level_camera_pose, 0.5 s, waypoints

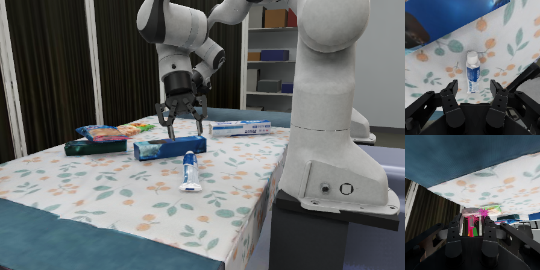R -126 181 1399, -65 56 -51, 62 1 -78, 35. L -44 191 751, 16 87 -46, 98 -17 2, 60. Camera 282, 0 25 97, 100 1 0
R468545600435556449562501422035 L489548438516587454598483502060

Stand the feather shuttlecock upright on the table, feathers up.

R480541575441557443570499428000 L489548438516587454599483501060
